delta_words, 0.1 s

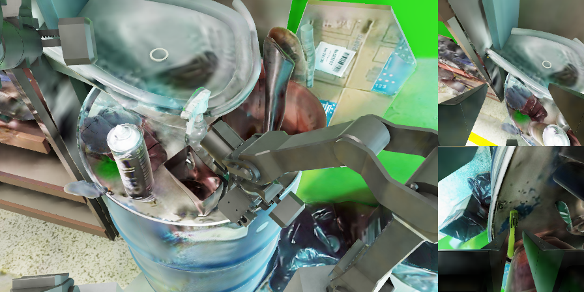R 97 680 373, 16 91 38, -71 -16 68, 19. L -264 388 455, -8 64 76, 99 0 11, 86. Camera 717, 2 82 57, 100 -2 0

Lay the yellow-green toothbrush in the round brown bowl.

R right 0 open 2
